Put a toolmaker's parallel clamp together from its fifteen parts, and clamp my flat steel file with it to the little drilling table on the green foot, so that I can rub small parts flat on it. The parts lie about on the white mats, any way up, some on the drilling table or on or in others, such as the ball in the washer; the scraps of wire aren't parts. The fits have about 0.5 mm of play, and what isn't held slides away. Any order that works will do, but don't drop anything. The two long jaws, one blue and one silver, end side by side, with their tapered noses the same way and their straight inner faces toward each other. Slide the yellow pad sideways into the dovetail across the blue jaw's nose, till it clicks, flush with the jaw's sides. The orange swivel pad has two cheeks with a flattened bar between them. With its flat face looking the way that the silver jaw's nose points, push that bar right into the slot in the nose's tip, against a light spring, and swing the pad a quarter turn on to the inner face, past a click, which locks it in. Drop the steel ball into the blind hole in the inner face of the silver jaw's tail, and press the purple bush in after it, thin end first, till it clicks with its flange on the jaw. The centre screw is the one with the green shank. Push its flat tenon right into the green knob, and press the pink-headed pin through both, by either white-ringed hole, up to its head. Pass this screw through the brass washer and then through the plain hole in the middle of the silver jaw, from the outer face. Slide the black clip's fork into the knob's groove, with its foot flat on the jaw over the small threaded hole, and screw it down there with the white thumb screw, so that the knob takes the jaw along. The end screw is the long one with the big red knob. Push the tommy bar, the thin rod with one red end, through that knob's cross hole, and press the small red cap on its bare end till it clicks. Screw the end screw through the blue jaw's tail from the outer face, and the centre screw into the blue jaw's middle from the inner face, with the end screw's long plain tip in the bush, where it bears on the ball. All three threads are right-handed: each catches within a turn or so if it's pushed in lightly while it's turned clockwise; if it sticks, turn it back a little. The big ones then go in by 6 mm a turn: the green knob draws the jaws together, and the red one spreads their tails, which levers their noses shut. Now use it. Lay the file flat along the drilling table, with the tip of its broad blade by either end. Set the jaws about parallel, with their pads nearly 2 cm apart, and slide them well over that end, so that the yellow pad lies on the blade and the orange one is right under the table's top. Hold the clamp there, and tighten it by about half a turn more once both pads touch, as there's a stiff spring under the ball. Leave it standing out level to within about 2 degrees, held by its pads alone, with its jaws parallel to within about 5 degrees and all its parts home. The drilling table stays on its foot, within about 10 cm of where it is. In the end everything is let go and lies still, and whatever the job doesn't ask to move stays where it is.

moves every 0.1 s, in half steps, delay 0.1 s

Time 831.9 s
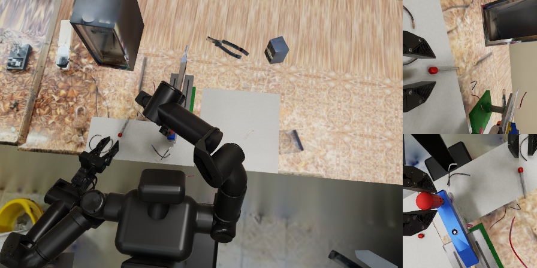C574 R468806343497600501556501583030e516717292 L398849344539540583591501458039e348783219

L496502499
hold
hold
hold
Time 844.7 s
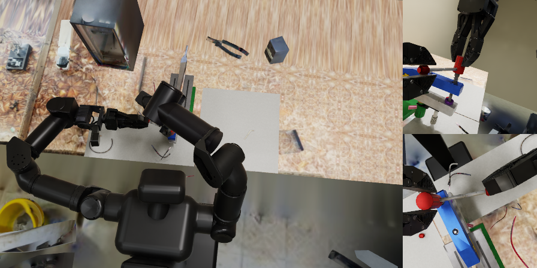C574 R468806343498600501556500583030e516717292 L444809352599513494486595473016e338782299

L500498498473500510490
L500498498466500515490
L502496498466500515490
L502496498466500513490
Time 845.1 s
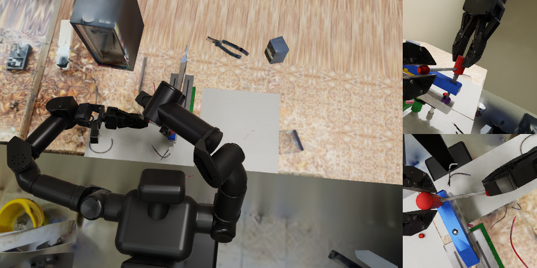C574 R468806343498600501556500583030e516717292 L444808352598519492479588458016e338781299

L500496498466500513490
L501498496489500504490
L501500496514500493490
L498500498521500490490
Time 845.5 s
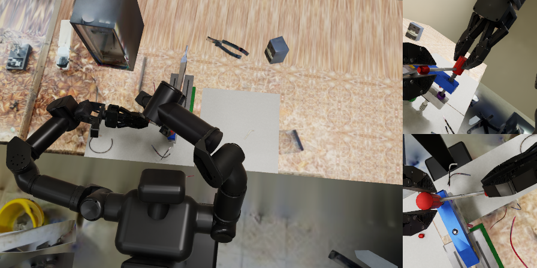C574 R468806343498600501556500583030e516717292 L444808352597523489475581446016e338781299

L498500500521502490490
L498500500512502494490
hold
hold
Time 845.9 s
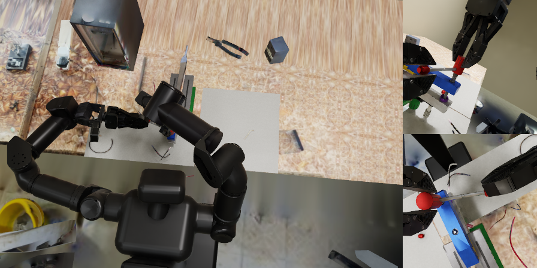C574 R468806343497600501556501583030e516717292 L444808352598519491479587456016e338781300

hold
L503498497
L507498495
L511500496
L500500500
L500500500
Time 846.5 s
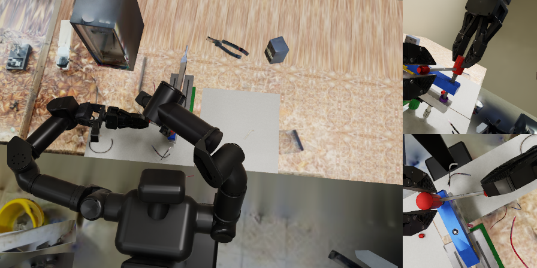C574 R468806343498600501556500583030e516717292 L445808352598519491479587456016e338781300

hold
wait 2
L505500497
L507498495500498500490
L510498494
